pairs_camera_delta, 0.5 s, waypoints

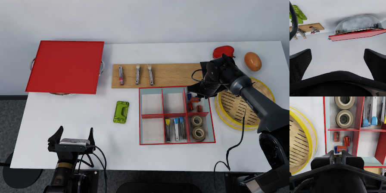R 225 -4 799, 3 36 93, -100 5 2, 18. L -243 122 733, 1 -71 70, -100 -6 -5, 100. Camera 854, -5 -38 -92

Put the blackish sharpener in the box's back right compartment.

R: position x=-15 y=+6 z=+20 rotation rx=-1.1 ry=+0.8 rz=+0.9 grip=-18 | L: position x=+0 y=+0 z=+0 rotation rx=+0.1 ry=+0.2 rz=+0.0
